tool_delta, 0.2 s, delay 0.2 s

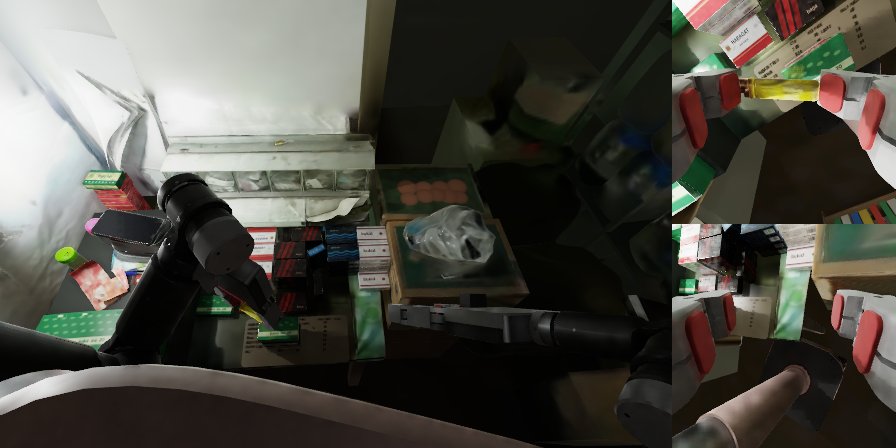R 175 669 241, -44 82 38, 90 42 13, 106. L -187 720 260, 0 100 1, 85 1 -53, 66. Base. Head 12 54. Camera 878, 0 82 58, 100 0 0

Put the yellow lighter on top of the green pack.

R500500500 L510558527498500514495 E500500
